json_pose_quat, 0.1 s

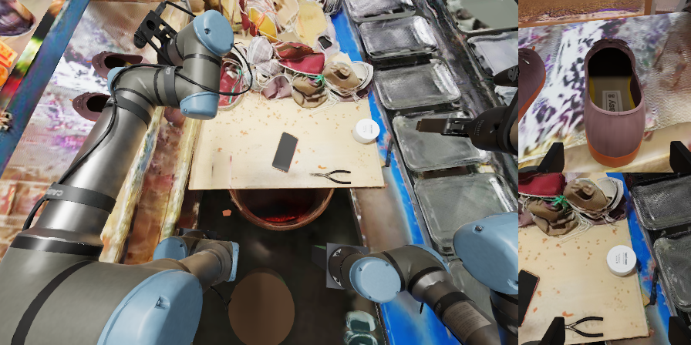R 370 -359 437, 51 3 -86, 0 -100 -3, 88. L 519 384 404, 21 80 -56, 97 -25 0, 88. Camera 105 9 869, 27 7 -96, 10 -99 -5
{"right": {"position": [0.370, -0.359, 0.437], "rotation": [0.017, -0.965, 0.003, -0.262], "gripper": 0.088}, "left": {"position": [0.519, 0.384, 0.404], "rotation": [0.287, -0.698, -0.540, -0.373], "gripper": 0.088}}

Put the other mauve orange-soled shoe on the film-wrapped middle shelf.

{"left": {"position": [0.504, 0.331, 0.417], "rotation": [0.291, -0.694, -0.538, -0.381]}}
